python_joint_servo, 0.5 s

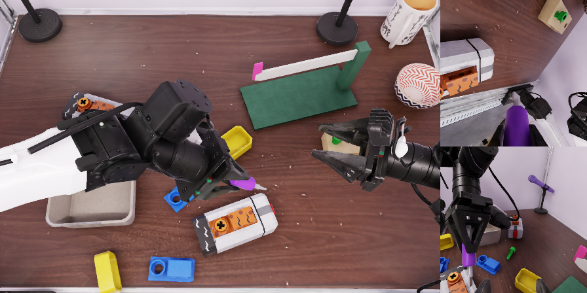R joints 23 65 25 35 -48 -9, 241 -159 241, 31 95 -8, 95 -31 8, 41. L joints -57 101 79 -27 24 -93, 198 -30 185, -2 -73 -68, 46 -61 64, 22. Camera 3 0 723, 43 0 -90, 0 -100 0
right.servo_j([0.406, 1.130, 0.430, 0.607, -0.845, -0.152])
right.gripper.move(0.041)
left.servo_j([-0.993, 1.761, 1.381, -0.467, 0.426, -1.628])
left.gripper.move(0.022)

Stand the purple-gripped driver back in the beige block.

right.servo_j([0.383, 1.567, 0.418, 1.391, -1.090, 0.137])
left.servo_j([-0.863, 1.820, 1.146, 0.485, 0.761, -1.463])
left.gripper.move(0.000)
